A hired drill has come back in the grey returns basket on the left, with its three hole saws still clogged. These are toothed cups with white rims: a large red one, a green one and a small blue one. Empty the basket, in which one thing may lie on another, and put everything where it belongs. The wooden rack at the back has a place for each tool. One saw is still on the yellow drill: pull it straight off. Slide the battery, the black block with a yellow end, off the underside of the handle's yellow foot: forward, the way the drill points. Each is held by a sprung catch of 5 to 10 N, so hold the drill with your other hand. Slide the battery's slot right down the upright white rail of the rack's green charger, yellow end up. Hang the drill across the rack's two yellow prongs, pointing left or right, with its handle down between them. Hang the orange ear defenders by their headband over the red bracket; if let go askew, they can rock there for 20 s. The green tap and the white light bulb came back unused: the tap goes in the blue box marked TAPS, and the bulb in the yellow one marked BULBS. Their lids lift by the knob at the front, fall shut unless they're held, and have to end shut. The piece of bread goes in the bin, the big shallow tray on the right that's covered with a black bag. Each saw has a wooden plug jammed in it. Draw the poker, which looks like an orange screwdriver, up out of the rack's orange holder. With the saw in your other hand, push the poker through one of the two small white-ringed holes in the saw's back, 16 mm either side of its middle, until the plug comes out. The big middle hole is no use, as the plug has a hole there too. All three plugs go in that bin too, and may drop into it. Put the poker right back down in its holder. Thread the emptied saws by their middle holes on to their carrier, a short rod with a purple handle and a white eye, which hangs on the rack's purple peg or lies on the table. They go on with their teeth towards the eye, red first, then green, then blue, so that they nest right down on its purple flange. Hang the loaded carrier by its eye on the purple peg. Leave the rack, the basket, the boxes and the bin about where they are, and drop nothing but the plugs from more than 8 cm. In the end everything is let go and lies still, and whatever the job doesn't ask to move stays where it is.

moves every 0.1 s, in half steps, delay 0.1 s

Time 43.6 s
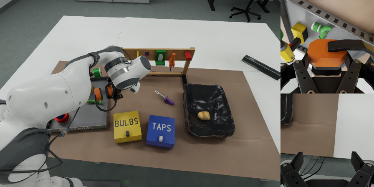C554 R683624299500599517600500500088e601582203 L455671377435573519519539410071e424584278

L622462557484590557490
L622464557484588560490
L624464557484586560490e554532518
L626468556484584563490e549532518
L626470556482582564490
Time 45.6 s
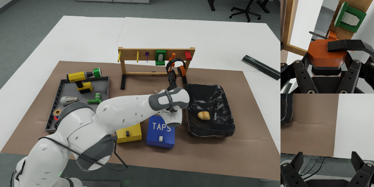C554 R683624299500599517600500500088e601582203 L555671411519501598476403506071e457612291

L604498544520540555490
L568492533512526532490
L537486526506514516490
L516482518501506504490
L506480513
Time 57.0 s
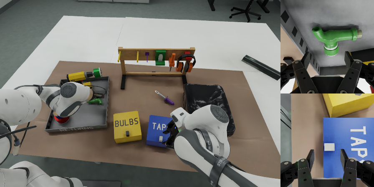C554 R529687311461592507515499599052e600581207 L423703389504587550400500507073e400579273

R473534508498496504500 L492558542
R477520507500496506500 L493536534
R477510507500496506500 L490516522
R477506504501496504500 L491502514
R478504506501496504500 L490494507
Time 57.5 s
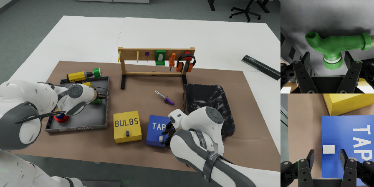C554 R528690312461592506515500599052e599579212 L424712394503587549400499507073e407582285

R478504506501496504500 L490492504
R480504505501496504500 L490494504
R486504505 L490494504
R491502505 L491494502
R494500505 L493496501
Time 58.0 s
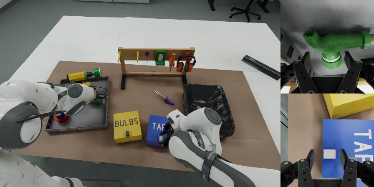C554 R525691312459591506513499599052e599579214 L423712394503587550400499507073e407583285

R497498503 L497496500
hold
hold
L502498496
L502498496
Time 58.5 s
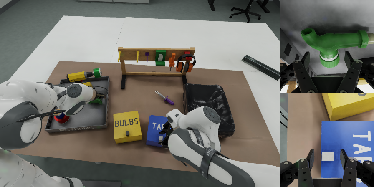C554 R525691313459591506513500599052e599578216 L422711395503586550400500505073e407583285

L502498496
L502498496
L502498496
L503500494
L503500494
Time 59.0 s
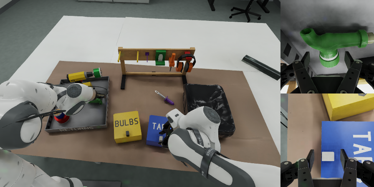C554 R525691313459591506513500599052e599578216 L422711395503586550400499506073e407583285

L503500494
L503500494
L502498496
L503498497
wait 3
R503502497
R503502497
R504502499
R504502499
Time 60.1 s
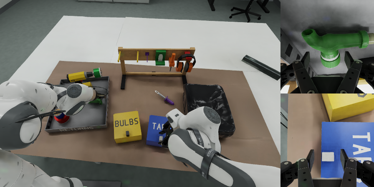C554 R525691313459591506513499599052e599578215 L423711394503586550400500507073e407582285

R504502499
hold
hold
hold
hold
R500500500500500500460 L497500500499500499460
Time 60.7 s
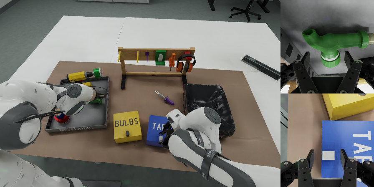C554 R525691312459591506513499599052e599578215 L423711394503586550400500507073e407582285

R500500500500500500460 L497500500499500499460
R500500500500500500460 L496502498500500500460
R500500500500500500462 L492500500500500500460
R500500500499500501477 L494500500500500500460
R500500500499500501478 L499500499500500500460
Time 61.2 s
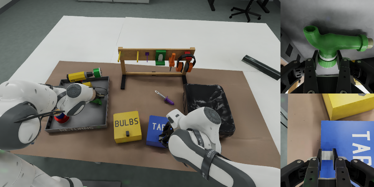C554 R525691313459591506513499599023e599578215 L423711394504587550400500506040e406582285

R500500500499500501478 L499500499500500500460
L500500500
hold
hold
hold
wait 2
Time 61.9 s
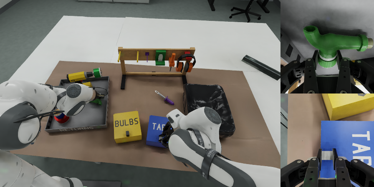C554 R525691313458591506514499599023e599578215 L423711394504587550400500507040e406582285

hold
hold
hold
hold
R500500500 L499486501
R500496500496500498490 L499474501
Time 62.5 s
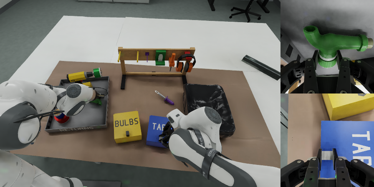C554 R525691313458591506513500599023e599578215 L422711394504587550400500507040e406582283

R499490501492500500490 L500442500
R499484501486500499490 L500416500
R500476506479500500490 L504394486499500501490
R500472508476500500490 L504382472496500504490
R501466516470500500490 L507416427485494511490
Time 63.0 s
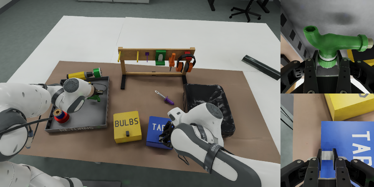C554 R525688311455589498512509599023e599578217 L422698395501587549400499504040e403579274

R500462524466500498490 L509452390476490519490
R500456535462502499490 L516496348466484525490
R498454545459502499490 L519522324462480529490
R499452555456502499490 L526526320460478530490
R498452561453502499490 L533522322463478531490
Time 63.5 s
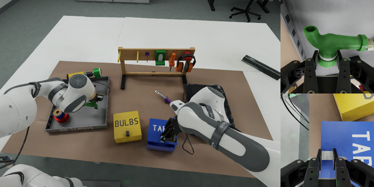C554 R526679311452584476510533594023e599577225 L423695368481594527402481496040e398577256

R498452566450502499490 L551506336466480528490
R499454571448500499490 L568496342467482527490
R502460577446500497490 L592478358472486520490
R503464581446500497490 L611464373477488516490
R503470584448500499490 L638448402487492509490
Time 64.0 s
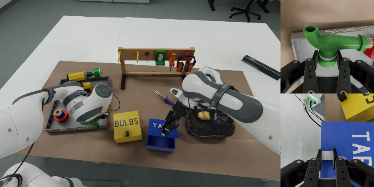C554 R527669317448569450508562578023e598577246 L432694338459591506409460490040e399577248

R504474585448500499490 L654440423493494504490
R506478584450498499490 L673442447502496496490
R504480582452500497490 L685450463506496492490
R503484581455500498490 L698466478512496486490
R502486577456500499490 L707480488515494484490
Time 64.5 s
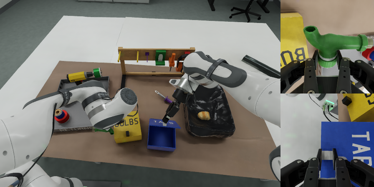C554 R529663327447549431504583556023e597583269 L458681329459590512409461485040e402577248

R499490571459502499490 L713498494518492478490
R498492566463502498490 L715510500522492477490
R497496559469502498490 L719524510528490475490
R497496554473502497490 L723532512533490473490
R496498544479502497490 L720540512531488472490
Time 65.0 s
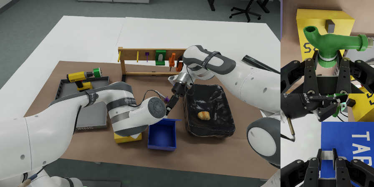C554 R530662334448534422502592538023e598591284 L489677329468590530407477471040e409577253

R500500500500500500490 L500500500500500500490
R500500500500500500490 L500500500500500500490
R497502497 L492504497494502503490
R497504497 L502506496494504500490
R497506500 L508506490494506500490
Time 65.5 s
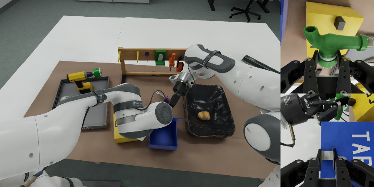C554 R531661335447532421501593537023e598593286 L488676331467588533408477467040e411577255

R497506500 L510506491496506498490
R497506500 L510506491496506498490
R497506503499502499490 L514506482494506497490
R497506506496502498490 L515506475494506497490
R498504510492502500490 L523508466496504496490
R499504517486502499490 L529508455496504496490
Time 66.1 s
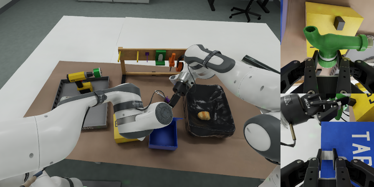C554 R531661335447532421501593537023e598593286 L489677330467588533408477468040e411577255

R499502520484502501490 L542508451498500491490
R499502523483502499490 L552508453499498490490
R499500523486502499490 L567510455499494487490
R499498523487500498490 L581510459499492484490
R497496521490500498490 L597514467501490483490
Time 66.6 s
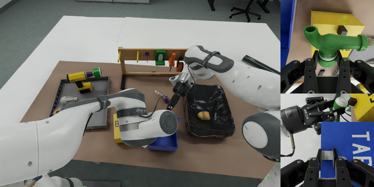C554 R532662335447528420500594533023e598594288 L495676324470588535407481469040e412577255

R496496520492500497490 L610520473498490483490
R498498518492502497490 L618528482498490483490
R498498515493500498490 L625532492498490483490
R498500513 L626536500499490484490
R500500508 L626538502499490487490
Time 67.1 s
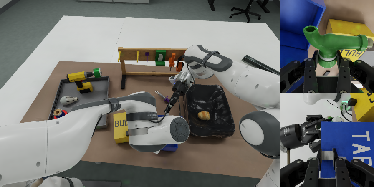C554 R531661337447525419501596530023e598596290 L509676321477590537407491464040e417578259

R498500504 L620538505499490487490
L614538505499490487490
L598536504498492489490
R499498496 L586532503499494490490
L565526501498494491490
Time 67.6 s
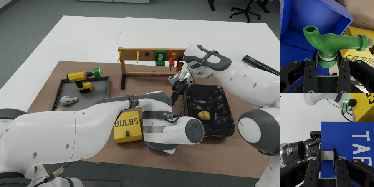C554 R531661338447525419501596529023e598598292 L523679322481590538408497461040e425581267

L551522497497496494490
L540520496496496496490
L534518496
L533518497
L531520496
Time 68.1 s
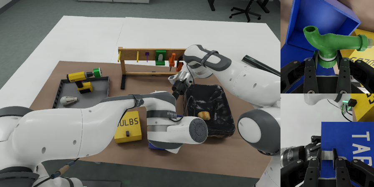C554 R531661338447525419501596529023e598598292 L526680322482591538408498460040e428583269

L529520496
L520518498
L513510502
L504502504
L497496503
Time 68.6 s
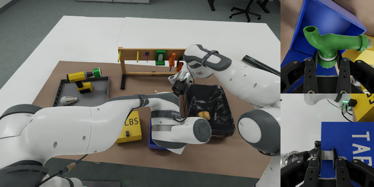C554 R531661338447525419501596529023e598597292 L530683322482592536409498459040e431584271

L494492500
L493492498
L493494498
L492494500
L492494500
